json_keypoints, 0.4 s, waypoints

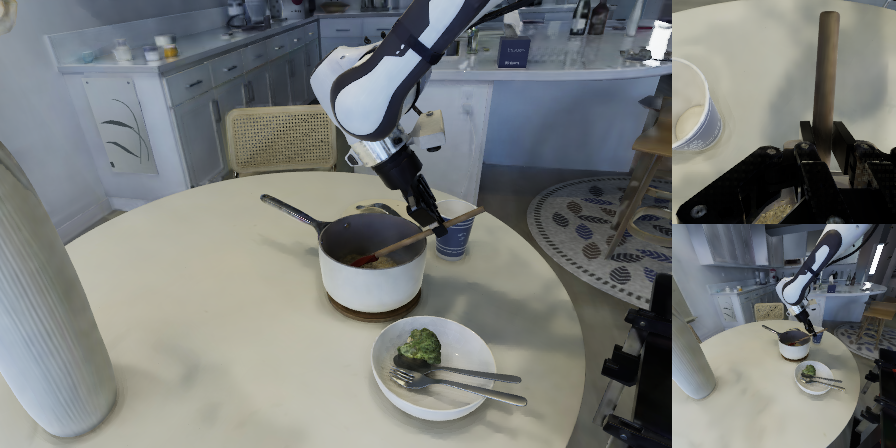R 526 -139 148, -53 -24 -82, -43 91 0, 15. Camera 282 495 537, 52 -69 -50, -81 -58 -4
{"arm": {"points": [589.3, -109.7, 245.9, 533.7, -155.0, 148.0, 518.8, -123.2, 148.1]}}

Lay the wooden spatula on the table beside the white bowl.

{"arm": {"points": [510.6, -145.9, 342.8, 490.8, -166.2, 225.8, 482.2, -147.8, 225.8]}}
